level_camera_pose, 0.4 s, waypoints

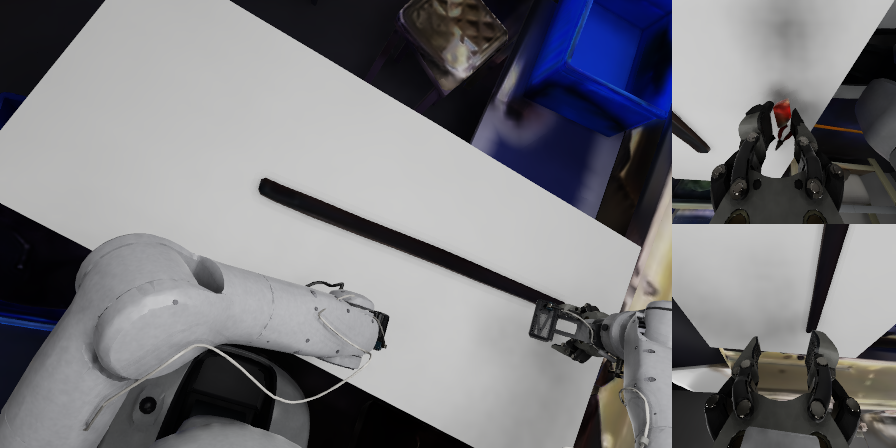R 640 799 -60, 4 100 -1, 36 0 93, 65. L 161 906 -40, 0 100 1, -28 1 -96, 21. Camera 950, 22 96 17, 98 -22 0
R660700235504600499536500593065 L540726240500600501472501404021

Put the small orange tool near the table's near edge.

R660700235504600499535500594065 L543733235500600500471500404000
